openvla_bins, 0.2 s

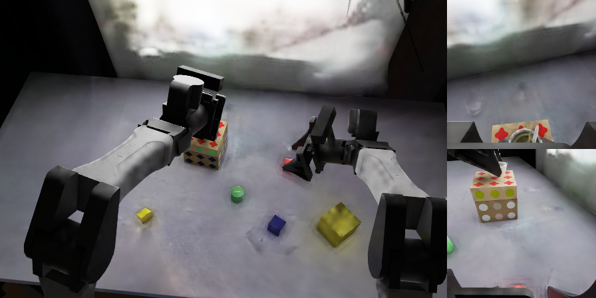R 170 23 976, -82 -9 56, 43 -75 51, 65. L -40 -60 923, 31 -33 89, 93 31 -20, 40. Camera 834, 1 -57 -82

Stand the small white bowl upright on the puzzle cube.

128 129 128 128 128 127 221 128 128 128 128 128 128 97
